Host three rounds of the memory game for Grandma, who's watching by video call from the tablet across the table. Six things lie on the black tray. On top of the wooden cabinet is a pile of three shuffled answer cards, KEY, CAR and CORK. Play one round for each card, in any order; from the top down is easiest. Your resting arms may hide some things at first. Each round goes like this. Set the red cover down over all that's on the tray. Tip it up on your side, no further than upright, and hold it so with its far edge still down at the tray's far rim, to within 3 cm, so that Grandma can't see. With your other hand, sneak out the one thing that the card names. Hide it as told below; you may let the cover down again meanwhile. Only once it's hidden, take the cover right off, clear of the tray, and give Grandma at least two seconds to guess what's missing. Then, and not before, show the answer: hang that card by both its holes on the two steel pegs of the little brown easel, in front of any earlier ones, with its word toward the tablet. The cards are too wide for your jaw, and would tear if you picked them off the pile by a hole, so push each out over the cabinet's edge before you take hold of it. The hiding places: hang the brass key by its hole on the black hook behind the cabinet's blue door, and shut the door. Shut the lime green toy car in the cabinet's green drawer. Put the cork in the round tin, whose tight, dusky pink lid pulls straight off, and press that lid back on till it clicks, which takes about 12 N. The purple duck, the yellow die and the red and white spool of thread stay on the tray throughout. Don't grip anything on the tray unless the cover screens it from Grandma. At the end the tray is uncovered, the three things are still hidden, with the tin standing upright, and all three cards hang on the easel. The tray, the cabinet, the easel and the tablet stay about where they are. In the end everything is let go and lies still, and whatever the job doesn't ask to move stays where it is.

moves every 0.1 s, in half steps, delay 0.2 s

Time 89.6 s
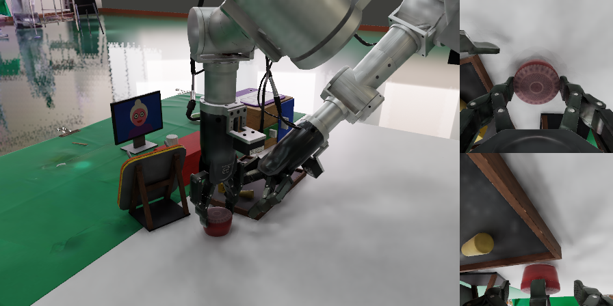C524 R503620442433556451557496418084e614530502 L494623430497600506574498567063e519512374

R467520485 L500486502
R455526480 L498488502
R453530482e446504436 L498494500
R461526483
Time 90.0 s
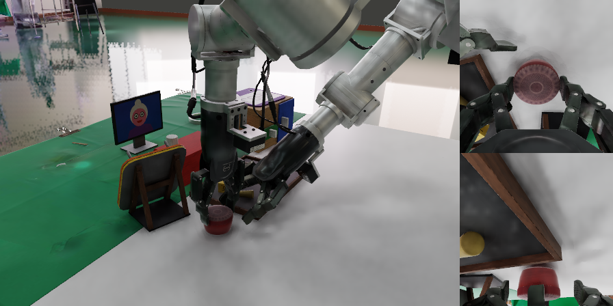C524 R498624439433555451557496418084e609530496 L494621430497600506574498567063e519512374

R468520489
R484512497
R494504504
R498502506500502500460
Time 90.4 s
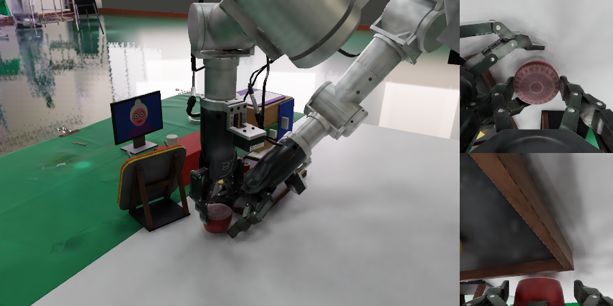C524 R492627434433556451557496418084e601530487 L494621430497600506574498567063e519511374

R498500506500502500460
R498498502500500500460
R500500502500500500460
R500500504502500500460
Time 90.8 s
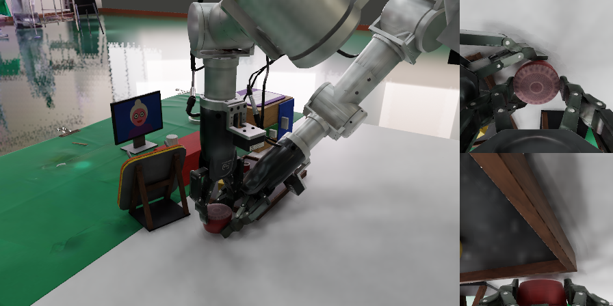C524 R492628435433556451556496417060e600530487 L494621430497600506574498567063e519511374

R498500502502500500460
hold
hold
hold
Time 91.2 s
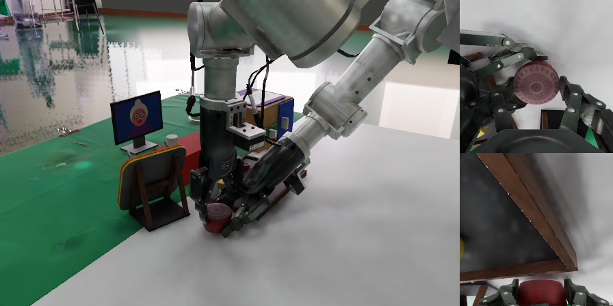C524 R492628435433556452556496417060e600530487 L494621430497600506574498567063e519511374

hold
L500492500
L498484500
L500470502
R504506506 L504458506
R504506508 L504472506
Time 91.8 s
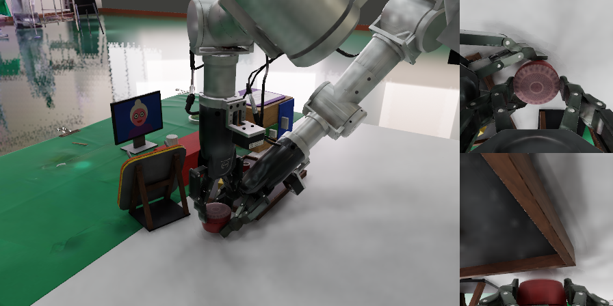C524 R492627434433555451557496418060e600530487 L494618429497600506574499567063e518511373

L496490504
L496498502
L498498502
L498498504
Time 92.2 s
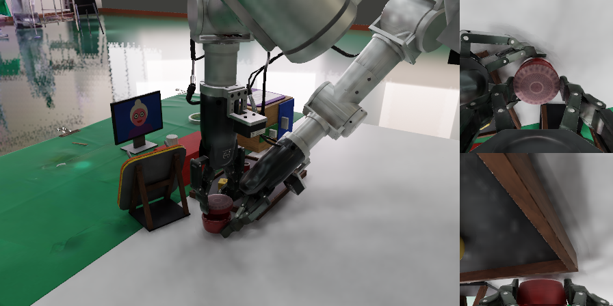C524 R492628435433556452556497417060e600530487 L495615430497600506574498567063e518509372

L498498504
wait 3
R500500500500500500523 L489502470
R500500500500500500523 L480506439
R500500500500500500520 L471510411
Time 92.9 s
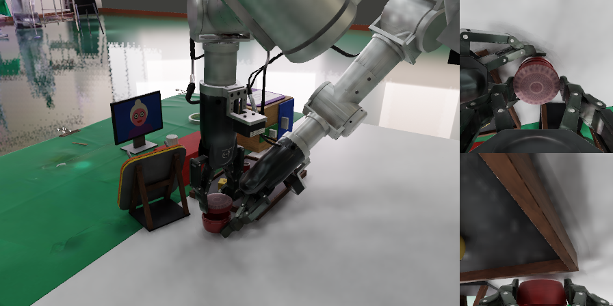C524 R492628435433556452556497417061e600530487 L494615429497600507574497567063e518508370

R500500500500500500507 L473510407
R520484511 L481516427
R539468519500498502500 L488524450
R543464528500498504481 L499544476
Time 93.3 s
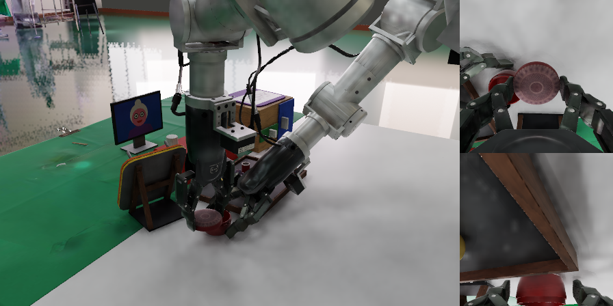C524 R493626437432556452555496417082e603530490 L488617412496600506574498567063e519505361

R533464533498500502481 L499560482
R514472555500504502486 L504558492
R501476568502504506495 L502550494
R488474596500510508500 L502528496
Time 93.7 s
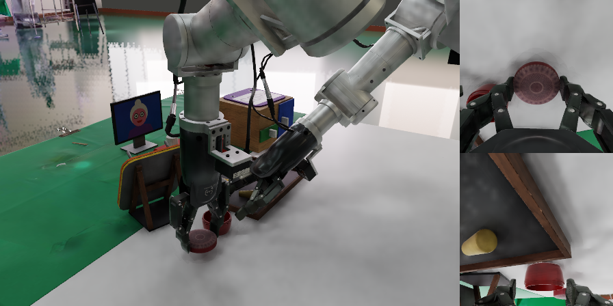C524 R500620445432555452555497417064e614530501 L487626409497600507574498567063e521506361

R486474620498514508500 L504510496
R485476630498520508500 L502502498500502498518
R487476630500524508500 L502502498500502498518
R489476628498530508500 L500502498500500500516
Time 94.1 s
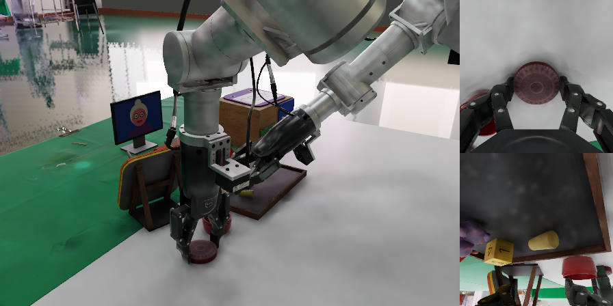C524 R497614467424550458548499412063e619528506 L487630409497600507574498567063e521508362

R487474628496536508500 L502500500500500500506
R487474628496544508500 L500480500
R489474628496550508500 L498460500
R490476618494554508500 L496450502
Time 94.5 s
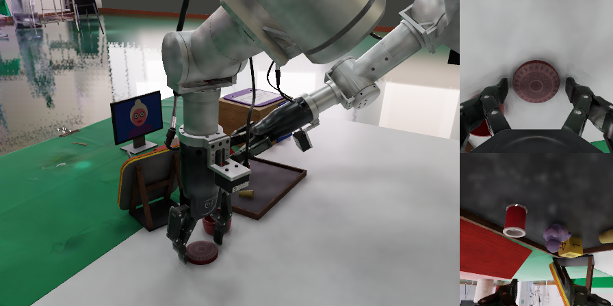C524 R495609494413545478524500403063e626529503 L488629409498600506574497567079e521507362

R490476612496554508500 L498450502
R490478604496554506500 L500470500
R492480598496552506500 L496488502
R493484574498542506500
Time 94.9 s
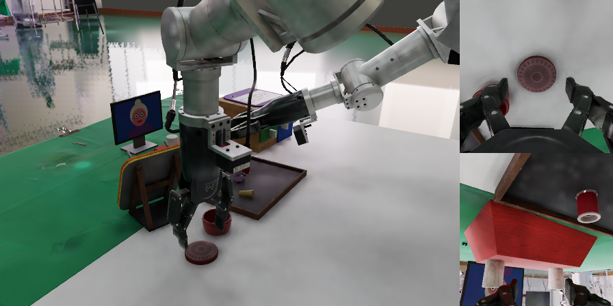C524 R493604517409540511487499401063e627532487 L488620409497600507574497567079e520504359

R496492556498532504500
R501500528498516502500e477498471
R500500508
hold
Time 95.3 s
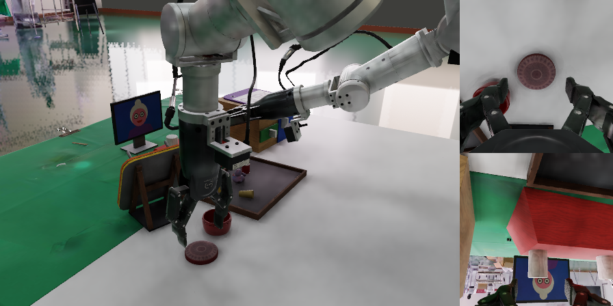C524 R492601528412537531465497406063e621533472 L488620409498600507574497567079e520504359

hold
hold
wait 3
R488514506 L509496514500494500460
R478526511 L519492529500488498460
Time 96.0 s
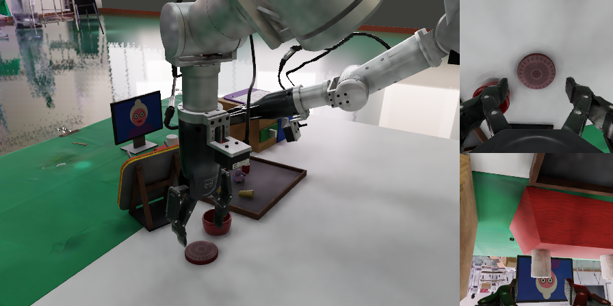C524 R492601528412537531465497406063e619533473 L487620409498600507574497567079e520504359

R471528515 L526488547500484498460
R469528513 L524486551500478500479
R470528511 L532482563500472498490
R470526511 L537480569500466498500
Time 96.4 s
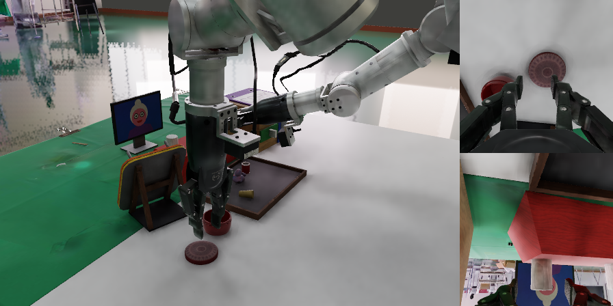C524 R487607530412537531466497406063e612533476 L492618415498600505564497577033e520507363

R482514507 L535480569500466498500
R492502504 L534484559500470498500
R498500500500500500460e506502510 L517490535500484500500
R500500500500500500460e506502508 L507496514
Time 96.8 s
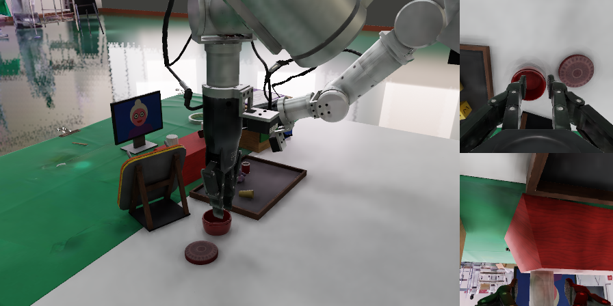C524 R483610531412537531466497406063e604532480 L501614427498600503542498591030e520511371

R498502494502496498460
R502502500500500500468
R502500500500500500470
R500500498500500500470
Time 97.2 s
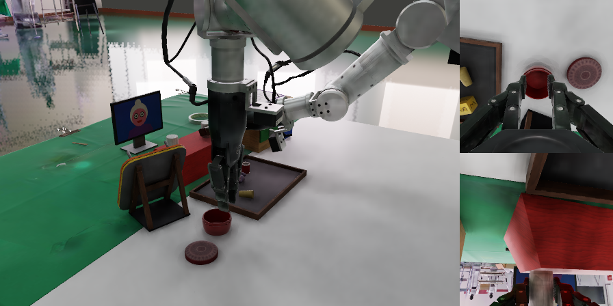C524 R483610532412537531466497406031e604532481 L502614429498600504541497591030e520512373

R500500498500500500470
R502472498
R502442496
R504424496 Le488488500
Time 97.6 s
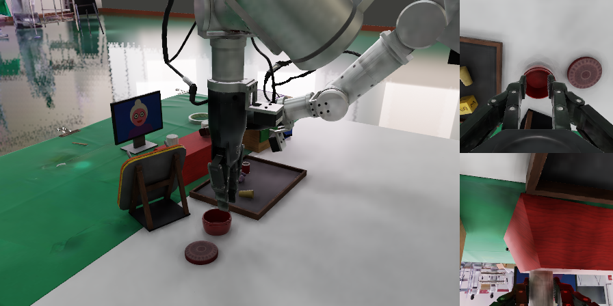C524 R483609531413538531465497406031e607532480 L502613429498600504541497591030e520512373

R504422494 Le486486499
R519442485500498502490 L496500498
R529458475
R537478469500496500490
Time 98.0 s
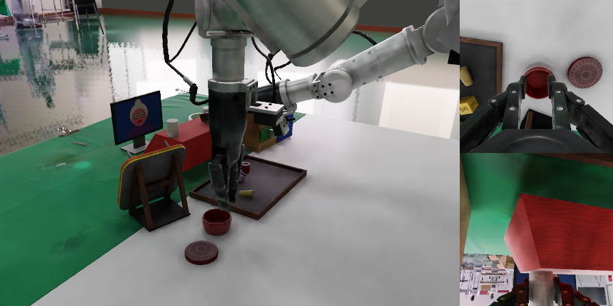C524 R485596530413538531466497406031e618533474 L502613429498600504541498591030e519511373

R537488467
R541494468
R541496466500498500490
R541496462 Le488486500
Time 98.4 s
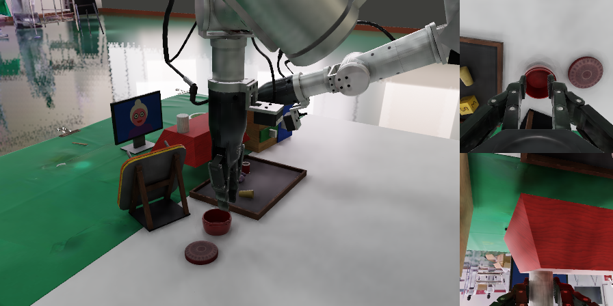C524 R493594524412538529467497406031e628533471 L502614429498600504541497591030e518510373

R544496460502496502490 Le486486499
R548498460e550488488 L496500498
R548500460500496500490
R566498440498494500490
